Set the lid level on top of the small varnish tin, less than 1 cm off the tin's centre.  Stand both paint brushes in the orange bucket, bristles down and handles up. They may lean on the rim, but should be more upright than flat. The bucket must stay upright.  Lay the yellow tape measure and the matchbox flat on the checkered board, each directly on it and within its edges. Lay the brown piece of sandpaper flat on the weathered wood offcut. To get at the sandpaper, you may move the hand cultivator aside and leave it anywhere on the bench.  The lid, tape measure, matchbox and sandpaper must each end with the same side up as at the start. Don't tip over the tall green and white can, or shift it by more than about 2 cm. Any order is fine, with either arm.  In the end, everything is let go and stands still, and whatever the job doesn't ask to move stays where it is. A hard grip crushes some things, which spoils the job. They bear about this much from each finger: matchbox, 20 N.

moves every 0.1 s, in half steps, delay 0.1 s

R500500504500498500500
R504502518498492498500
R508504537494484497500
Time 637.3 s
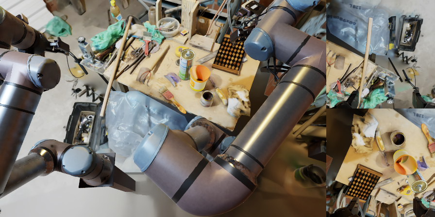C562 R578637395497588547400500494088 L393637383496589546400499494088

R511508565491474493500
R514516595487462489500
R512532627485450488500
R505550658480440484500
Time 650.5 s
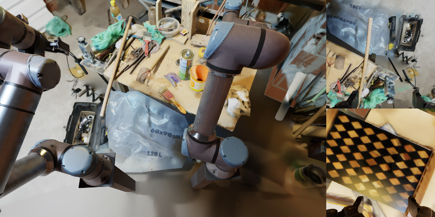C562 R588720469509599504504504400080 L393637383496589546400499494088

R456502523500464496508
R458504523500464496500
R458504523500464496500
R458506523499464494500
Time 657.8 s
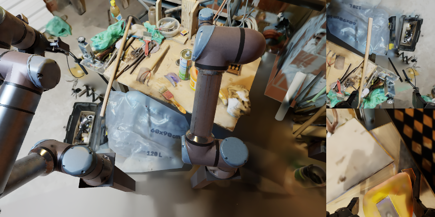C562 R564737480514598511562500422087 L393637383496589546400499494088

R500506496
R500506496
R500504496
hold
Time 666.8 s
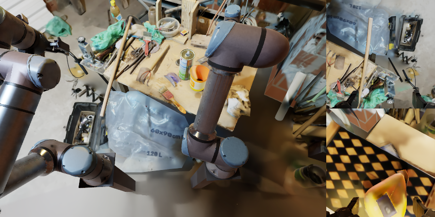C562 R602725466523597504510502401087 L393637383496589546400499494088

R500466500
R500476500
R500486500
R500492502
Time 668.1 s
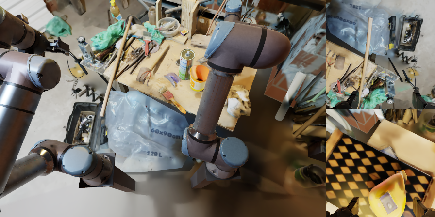C562 R600721468522597504500504400087 L393637383496589546400499494088

R459520532509556513500
R454522537512564515500
R448524540512572517500
R442526542510576517500
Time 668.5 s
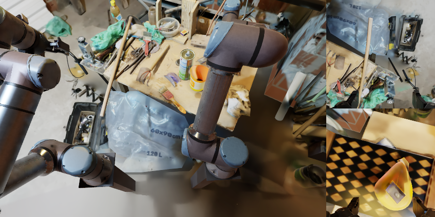C562 R596722472518598504478508403087 L393637383496589546400499494088

R438526545510580519500
R436528545508584519500
R434526543506586517500
R434526541504586518500
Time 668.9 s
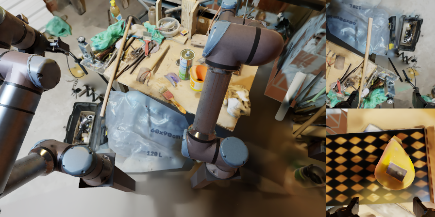C562 R588725478511599503443509419087 L393637383496589546400499494088

R436526539504584518500
R438526537502582516500
R439524535502578516500
R443522530499572514500
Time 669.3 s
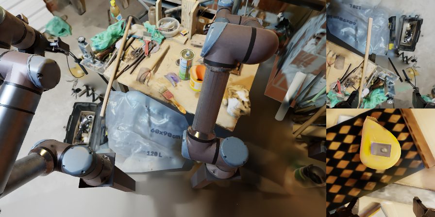C562 R581727482506600502420506440087 L393637383496589546400499494088

R448520526499564512500
R456518521497554510500
R463516516497544508500
R473514511497532506500
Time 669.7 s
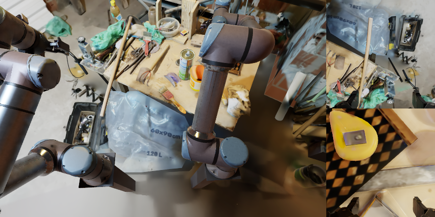C562 R576729486502600501407502462087 L393637383496589546400499494088

R483512508498520504500
R490510503498512502500
R494508501
R496508500
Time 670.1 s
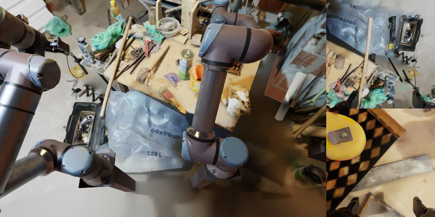C562 R574729486500600500404500471087 L393637383496589546400499494088

R498506500
R498506500
R498504498
hold
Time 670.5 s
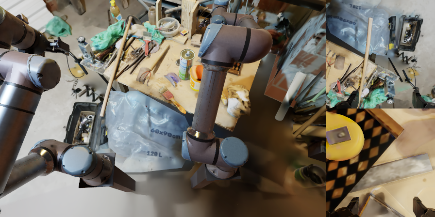C562 R573730487500600500404500471087 L393637383496589546400499494088

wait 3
R500510500
R502518500
R502526500
R502532500
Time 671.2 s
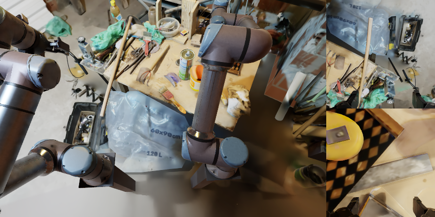C562 R573731486500600500404500471087 L393637383496589546400499494088

R502534500
R502536500
R500538500
R500538500
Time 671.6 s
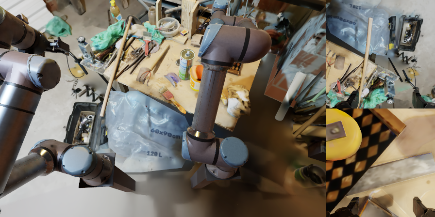C562 R573735486500600500404500471087 L393637383496589546400499494088

R498532502
R496526502
R488518499
R479512494
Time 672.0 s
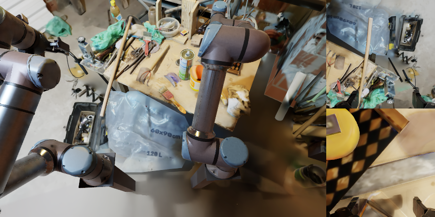C562 R573739486500600500404500471087 L393637383496589546400499494088

R475508489
R474504485
R474500483
R474496483
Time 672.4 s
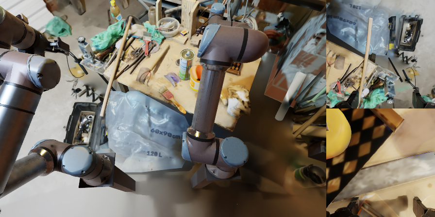C562 R570741485500600499404500471087 L393637383496589546400499494088

R480494486
R485494492
R495486494
R504480498
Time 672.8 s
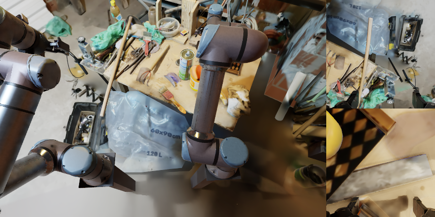C562 R568741483500600499404500471087 L393637383496589546400499494088

R506470499
R506462499
R506456501
R504452504
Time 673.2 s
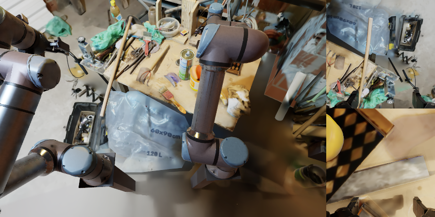C562 R568737483500600499404500471087 L393637383496589546400499494088

R504448504
R502448504
R502458504
R502470504
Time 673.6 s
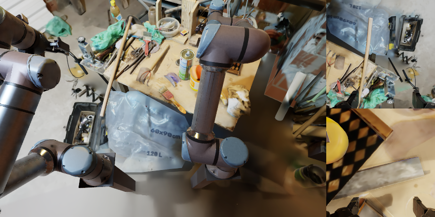C562 R568732483500600499404500471087 L393637383496589546400499494088

R502480504
R502486504
R502490504
R502490502
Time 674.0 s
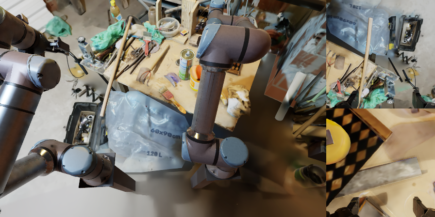C562 R568731483500600499404500471087 L393637383496589546400499494088

R502492502
R502494502
R502496502
hold
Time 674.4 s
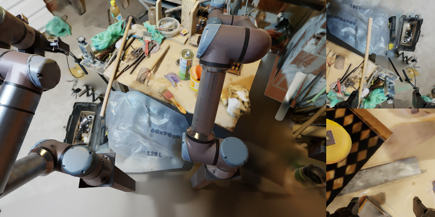C562 R568730483500600500404500471087 L393637383496589546400499494088

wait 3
R477504492498490498500
R425506472491464493500
R353510443484428486500
R289512410476394478500
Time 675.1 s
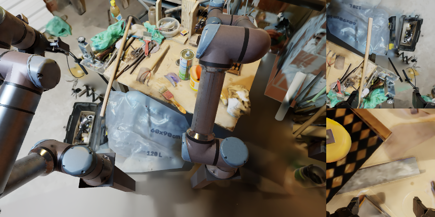C562 R561730481503600497409501459087 L393637383496589546400499494088

R316510419478406480500
R300506401474394479500
R312504395474396479500
R337502405476408482500
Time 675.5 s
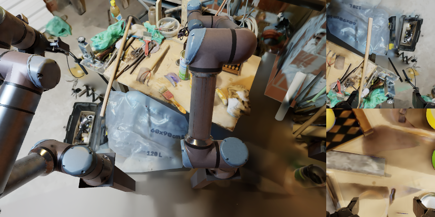C562 R537731470514599491435502424087 L393637383496589546400499494088

R382502428482432486500
R427500453489456491500
R461500472493476495500
R480502486498488498500
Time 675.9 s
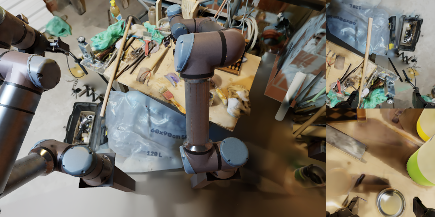C562 R526731463521597489453500412087 L393637383496589546400499494088

R491502491
R495502494
R498502496
hold
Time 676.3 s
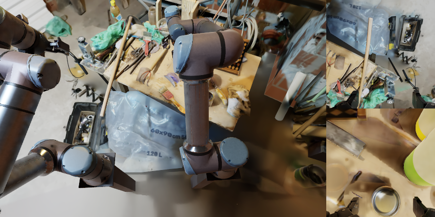C562 R525731462521597489455500411087 L393637383496589546400499494088

hold
hold
hold
hold
R502508502500502500484
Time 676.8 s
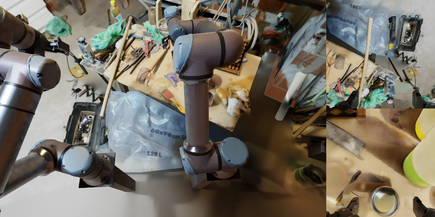C562 R525731462521597489455500411087 L393637383496589546400499494088

R502514500500502500484
R502520500500500500484
R502526498
R502530498498500500495
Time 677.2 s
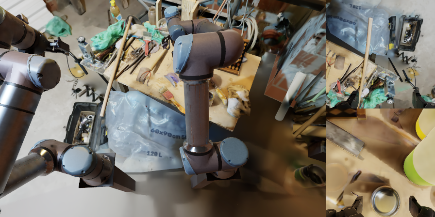C562 R525732462521597490455500411071 L393637383496589546400499494088

R502528498
R502526498
R502524498
R502524498
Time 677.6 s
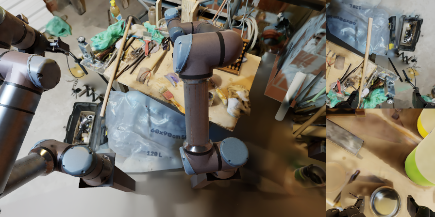C562 R525735462521597489455500411072 L393637383496589546400499494088

R502522498
R500520498
R500520500
R500518500
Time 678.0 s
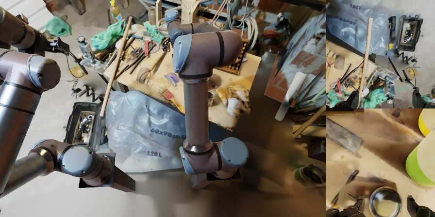C562 R525737462521597489455500411072 L393637383496589546400499494088

R500516500
R500514498
R500514498
R500514498
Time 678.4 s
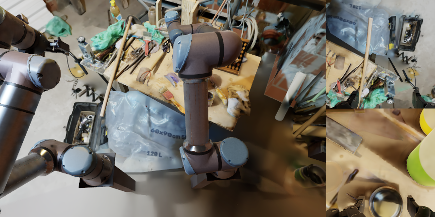C562 R525738462521597489455500411072 L393637383496589546400499494088

R500514498
R500514498
R500514498
R500514498
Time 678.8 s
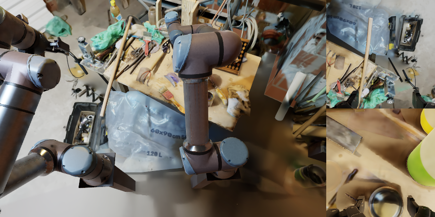C562 R525739462521597489455500411072 L393637383496589546400499494088

R500514498
R500514498
R500514500
R500512500
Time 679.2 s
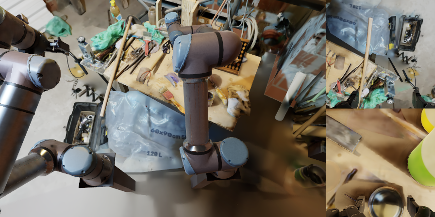C562 R525740462521597489455500411072 L393637383496589546400499494088

R500510500
R500508498
R500506498
R500506498
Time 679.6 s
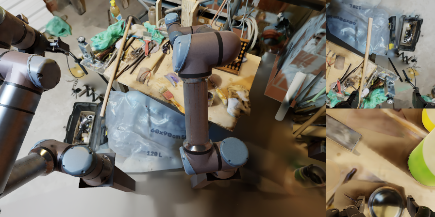C562 R525741462521597489455500411072 L393637383496589546400499494088

R500504498
hold
hold
R500500500500500500460
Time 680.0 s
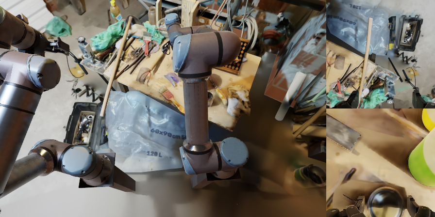C562 R525741462521597489455500411072 L393637383496589546400499494088

R500498500500500500460
R500498500500500500460
hold
R500500498500500500460
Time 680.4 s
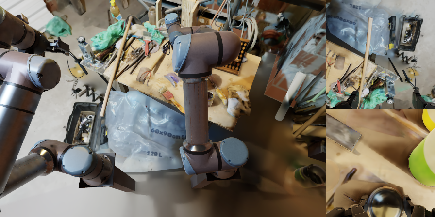C562 R525741462521597489455500411061 L393637383496589546400499494088

R500500498500500500460
R500500498500500500460
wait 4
R500490498
R500478498
R500466498
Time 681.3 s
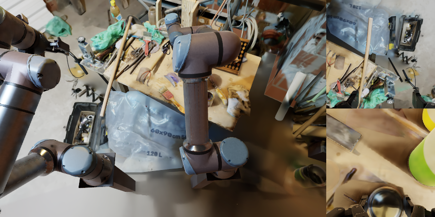C562 R525741462521597489455500411061 L393637383496589546400499494088

R500456502
R500448504
R501444506
R500456504
